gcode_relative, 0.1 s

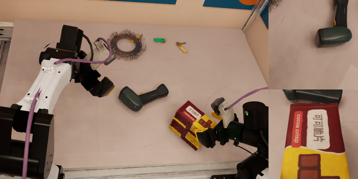R 172 -187 127, 61 51 -60, 63 -77 -1, 92. L 315 155 188, 36 -59 -72, -83 -55 3, 93. Camera -239 205 887, 58 -18 -80, -10 -98 14

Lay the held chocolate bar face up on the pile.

T1 G91 G1 X-0.4 Y0.3 Z7.0 A-2.0 B2.6 C-0.9 S92.9
T2 G91 G1 X0.0 Y0.0 Z0.0 A0.0 B0.0 C0.0 S93.0
